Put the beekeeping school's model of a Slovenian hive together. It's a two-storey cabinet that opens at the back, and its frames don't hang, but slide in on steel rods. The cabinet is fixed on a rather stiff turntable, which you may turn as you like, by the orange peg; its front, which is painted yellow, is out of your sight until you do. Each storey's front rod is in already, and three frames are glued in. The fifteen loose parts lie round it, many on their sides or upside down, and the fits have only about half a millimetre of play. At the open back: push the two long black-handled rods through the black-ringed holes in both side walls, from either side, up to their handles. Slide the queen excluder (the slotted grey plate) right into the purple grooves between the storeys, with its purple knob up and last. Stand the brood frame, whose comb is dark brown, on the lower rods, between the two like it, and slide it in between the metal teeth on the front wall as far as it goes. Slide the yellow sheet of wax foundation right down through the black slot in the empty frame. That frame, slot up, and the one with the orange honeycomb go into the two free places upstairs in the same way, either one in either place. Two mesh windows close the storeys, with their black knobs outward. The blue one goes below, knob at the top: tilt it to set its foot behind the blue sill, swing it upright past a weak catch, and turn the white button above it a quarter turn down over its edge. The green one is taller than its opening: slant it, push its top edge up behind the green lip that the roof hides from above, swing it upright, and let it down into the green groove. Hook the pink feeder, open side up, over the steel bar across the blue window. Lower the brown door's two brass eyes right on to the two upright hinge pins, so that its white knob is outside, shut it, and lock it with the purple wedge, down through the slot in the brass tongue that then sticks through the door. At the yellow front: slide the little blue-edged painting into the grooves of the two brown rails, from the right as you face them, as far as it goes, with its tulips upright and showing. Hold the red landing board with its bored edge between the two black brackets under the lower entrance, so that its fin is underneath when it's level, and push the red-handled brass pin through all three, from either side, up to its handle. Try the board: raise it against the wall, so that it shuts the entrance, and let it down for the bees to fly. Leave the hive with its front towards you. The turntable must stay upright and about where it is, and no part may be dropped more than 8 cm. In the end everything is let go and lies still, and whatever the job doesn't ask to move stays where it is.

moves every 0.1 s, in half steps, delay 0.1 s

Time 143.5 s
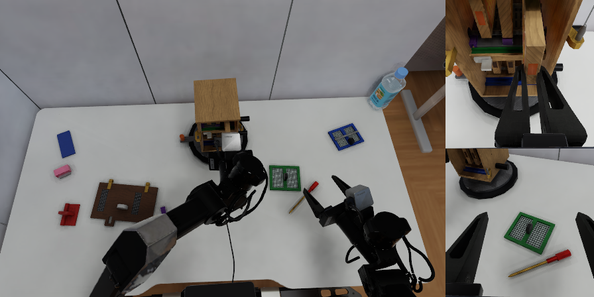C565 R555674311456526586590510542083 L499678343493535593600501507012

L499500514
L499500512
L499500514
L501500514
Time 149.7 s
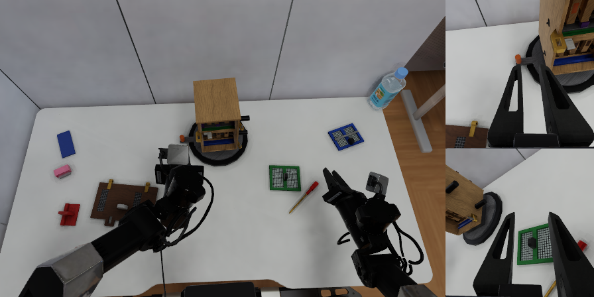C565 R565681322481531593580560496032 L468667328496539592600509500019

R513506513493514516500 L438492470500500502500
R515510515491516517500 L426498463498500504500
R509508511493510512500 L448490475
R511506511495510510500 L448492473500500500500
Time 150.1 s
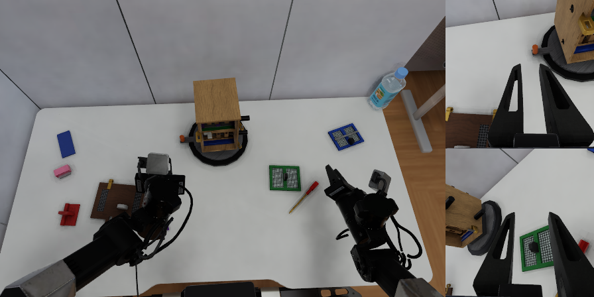C565 R567682324486534593572568486032 L457667322497541591599512498019

R515508513493514516500 L440502468500502502500
R515510515491514517500 L428508463498500504500
R511508511493510510500 L448498475
R511506511493510510500 L448500473502500500500
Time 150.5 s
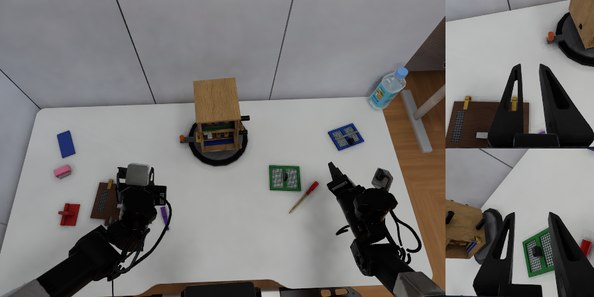C565 R570684326490537592563574477032 L448669316498542591599514496019

R513508513493514516500 L440510468500502504500
R515510515493516518500 L428514461
R509508511493510512500 L450502475
R509508511493510510500 L450504475502500502500
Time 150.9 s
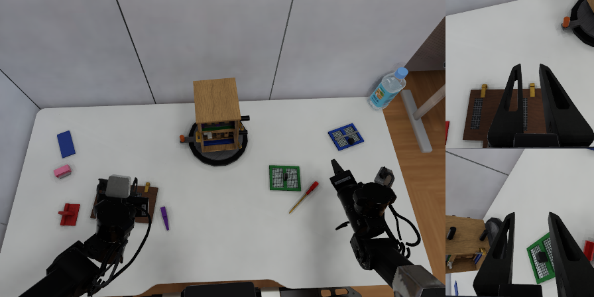C565 R571685328493541591554578469032 L438672311498543590599516495019

R513506513493514516500 L442510468500502504500
R515510515491514517500 L426514461498498504500
R511506511493510510500 L448504473
R515510515493514514500 L473496488
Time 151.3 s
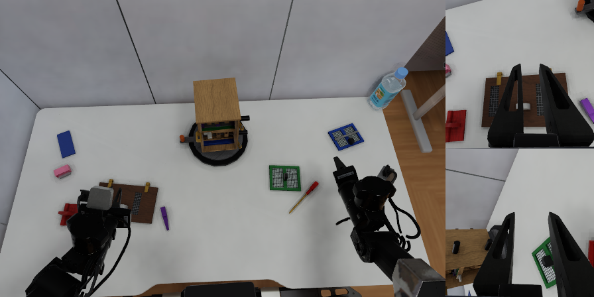C565 R573687330497545589543581461032 L428674305498544590598518494019

R519512519488520523500 L492496497
R523516524486524527500
R525514524486524527500
R523516524486524527500
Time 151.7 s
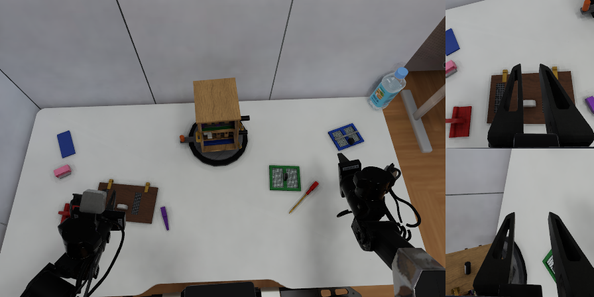C565 R577689334501552585520584449032 L428674305498544590598518494019

R523516524486524527500
R523514524486524525500
R525514524486524525500
R525514524486522527500
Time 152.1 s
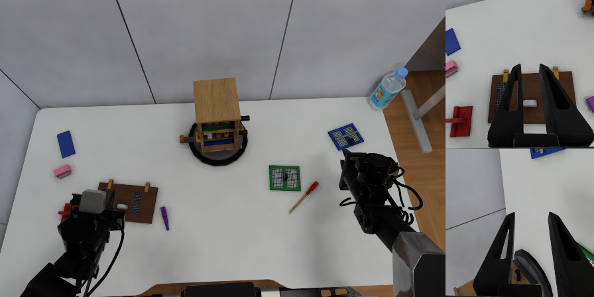C565 R581692338504561579494579440032 L428674305497544590598518494019

R525516524486522527500
R525516524486524527500
R523516524486524527500
R523514524486524527500
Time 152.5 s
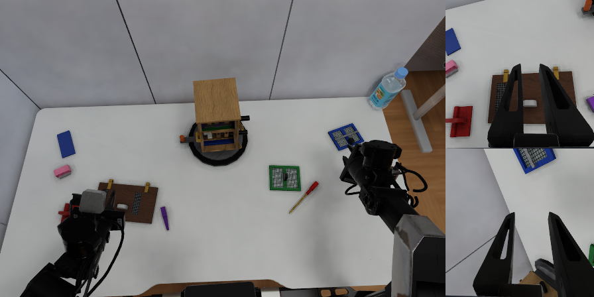C565 R585695342504569572468569435032 L427674305497544590598518494019

R523514524486524527500
R523514524486522527500
R523516524486522527500
R525516524486524527500
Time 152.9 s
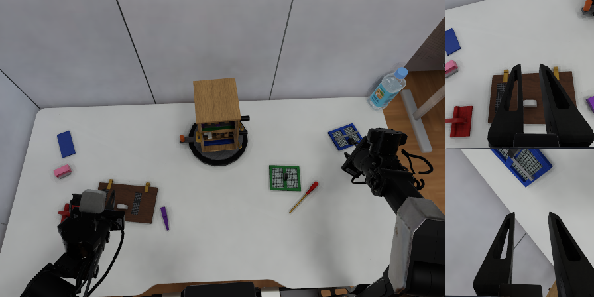C565 R589698346501576565444554437032 L427674305497544590598518494019

R525516524486524527500
R525516524488524527500
R525516524488524527500
R523516524486524527500
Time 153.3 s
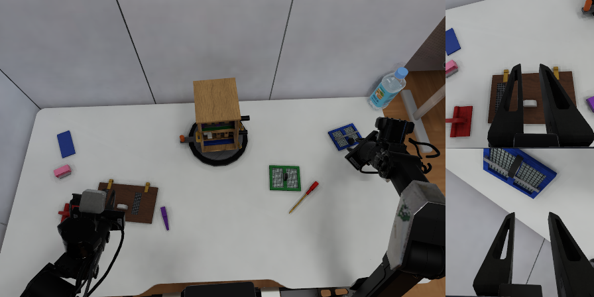C565 R593701350495582558425535444032 L427674305497544590598518494019

R523516524486522527500
R517510515493512516500
R517510513493512514500
R513508513491516517500
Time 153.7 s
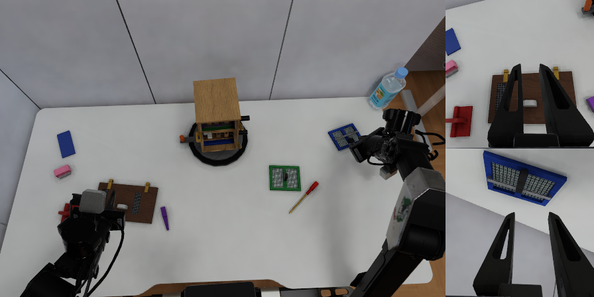C565 R596703353489585552415519452032 L427674305497544590598518494019

R515508515493514516500
R509508509495508510500
R510506507495508510500
R509506509493510512500
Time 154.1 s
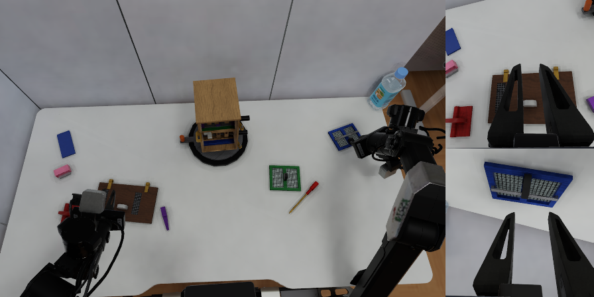C565 R598705355486586549409509459032 L427674305497544590598518494019

R513508511493512514500
R511512511493512514500
R510508507495508508500
R506504502
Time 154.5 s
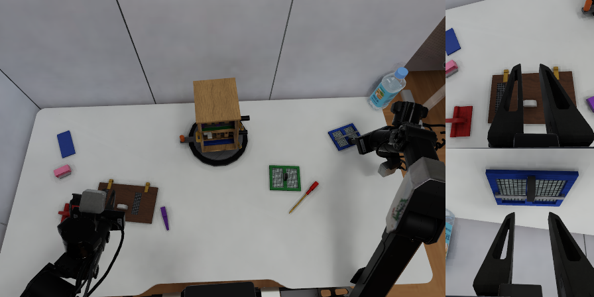C565 R600706357483586547407501464032 L427674305497544590598518494019

hold
hold
hold
R494518504498500502491
R486538507498498502491
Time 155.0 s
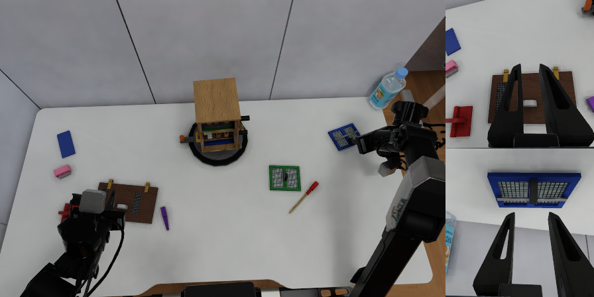C565 R600707357483586548406501465026 L427674305497544590598518494019

R485544509498498502495
R488542507
R491530509
R493526508
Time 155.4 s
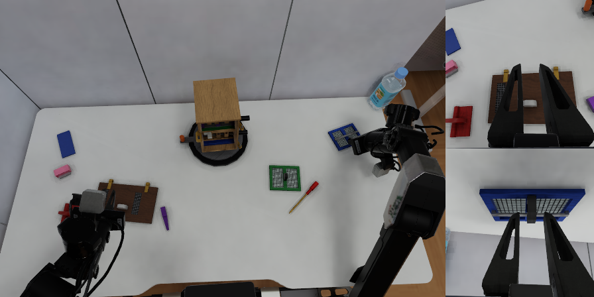C565 R598714359482586547407500464024 L427674305497544590598518494019

R494518504500498500476
R496510500498500500476
R498502500500500500490
R496502500500500500493
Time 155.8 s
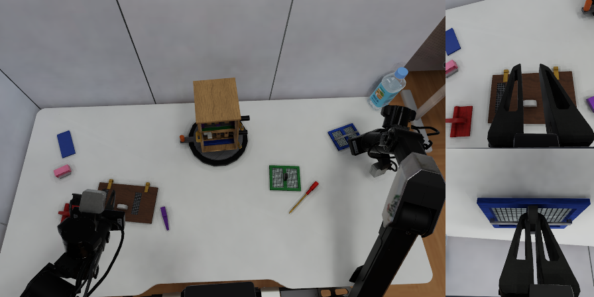C565 R598715360482586547407499464008 L427674305497544590598518494019

R498502500500500500493
R498502500498498500493
R498492500500498500493
R500484502
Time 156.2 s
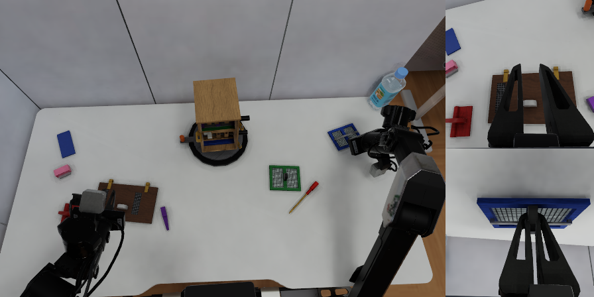C565 R598715359481587546407499464008 L427674305497544590598518494019

R504468500502500498493
R508454503
R506464502
R506478504
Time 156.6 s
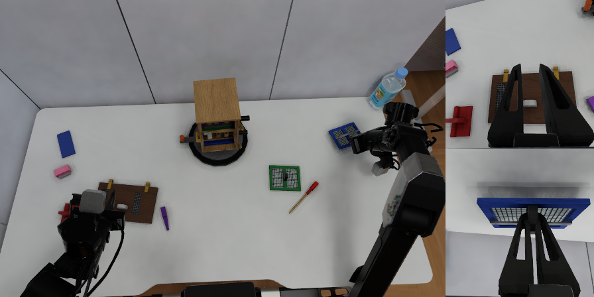C565 R598710359481587547407499464008 L427674305497544590598518494019

R504494500
R504496500
R504498500
R504498500
R504498500
hold
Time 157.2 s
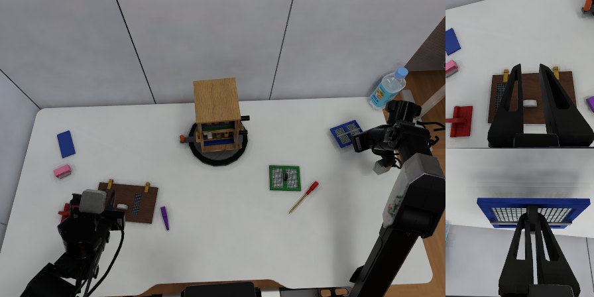C565 R598709359482586547407500464008 L427674305497544590598518494019

hold
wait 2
R481482491501494490493
R463464482503486478493
R443458478508478472493
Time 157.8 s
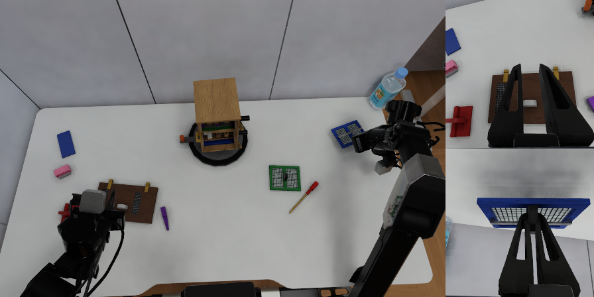C565 R596707358487588547408507461008 L427674305497544590598518494019

R439466476508476468493
R440476472506478468493
R440478472508478470493
R440476474508476468493
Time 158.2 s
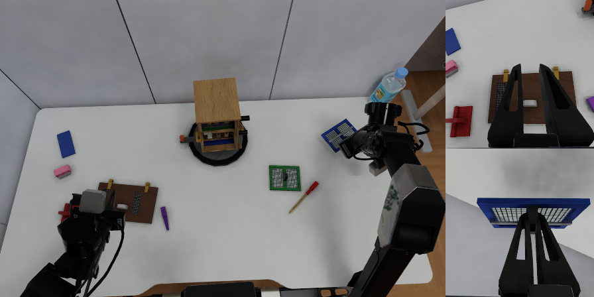C565 R585700353501586551422533447008 L427674305497544590598518494019

R442478472508476468493
R440478474508476468493
R442478472508478468493
R440478472508476470493
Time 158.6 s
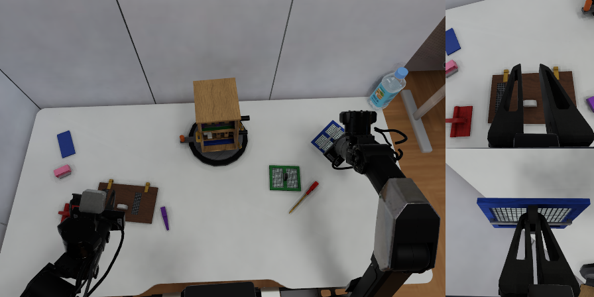C565 R576697348512582556438550440008 L427674305497544590598518494019

R440478472508476470493
R442478474508476468493
R440478474508476468492
R440478474508476468493
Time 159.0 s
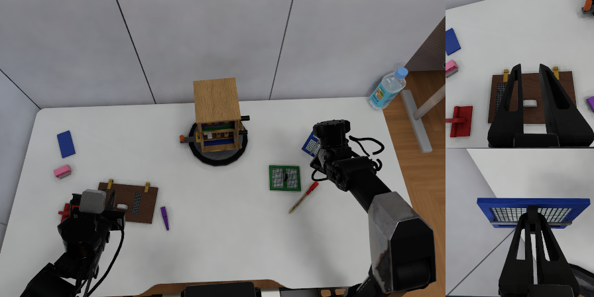C565 R566692344521575563462565435008 L427674305497544590598518494019

R440478472508476468493
R442482474508476468493
R441484476508476470492
R441488478506476470493
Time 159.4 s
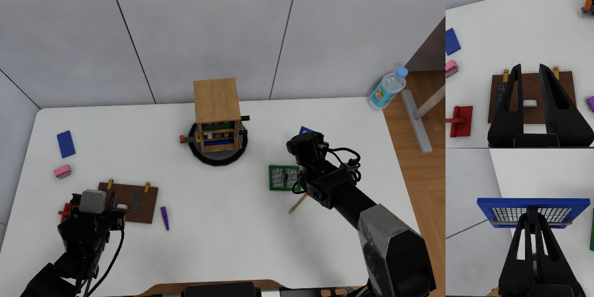C565 R556688339527566570489575434008 L427674305497544590598518494019

R441490480506476468493
R443494482508478468493
R443498484508478468493
R445500486506476468493
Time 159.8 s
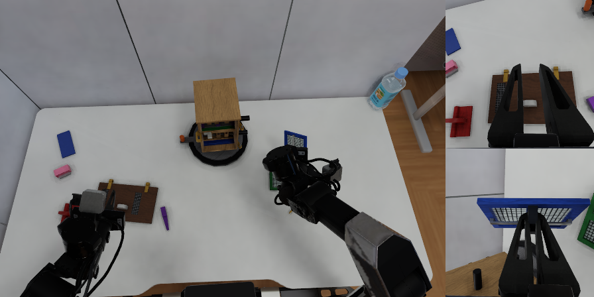C565 R546685336530555578517578439008 L427674305497544590598518494019

R445502486506476468493
R447504487508478468492
R445506488506478468493
R445510490506478468493
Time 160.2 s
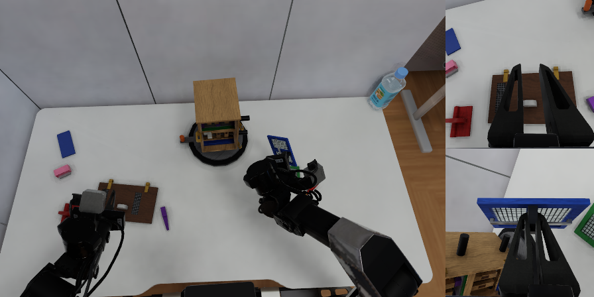C565 R536685334529544585544573448008 L427674305497544590598518494019

R447510491508476468493
R448512491506476468493
R448512491506478470493
R448512493508480470493
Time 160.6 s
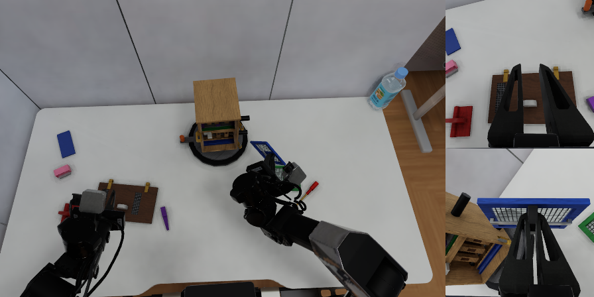C565 R526686333523533592568562461008 L427674305497544590598518494019

R448514495508478468493
R448516495506478468493
R450514493506478470493
R448514493508478470493
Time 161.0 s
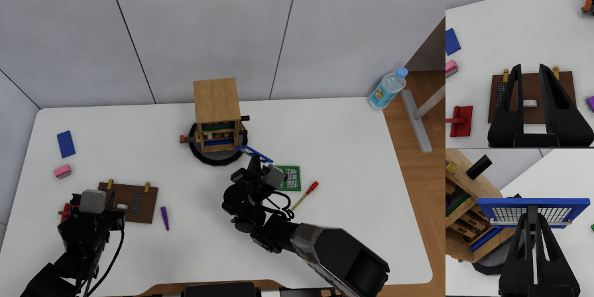C565 R516687333515523596586545476008 L427674305497544590598518494019

R448514493508478470493
R448516493506478468493
R448516493506478468493
R448514493508478470493
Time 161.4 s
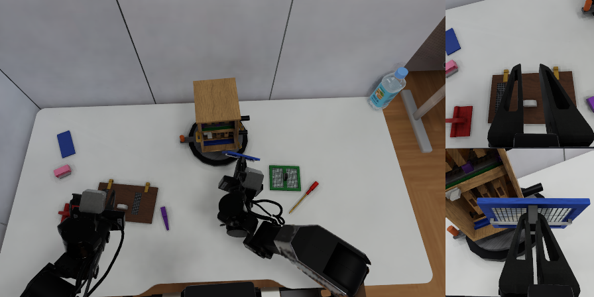C565 R506688332505515599597525492008 L427674305497544590598518494019

R448514495508478470493
R468512496503486482493
R472508500503488488493
R470502502505488484493
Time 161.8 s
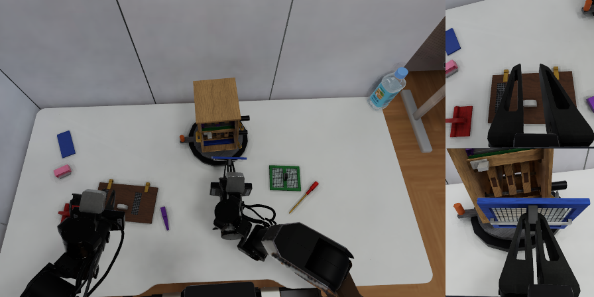C565 R499691332495512599600508504008 L427674305497544590598518494019

R468500504505488486493
R478504501503492492493
R490500507
R493500512
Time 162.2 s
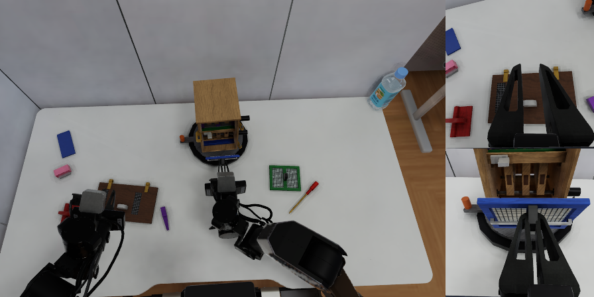C565 R495691333491510599600501509008 L427674305497544590598518494019

R495498514
R499502516500500498493
R497502516
R497502516
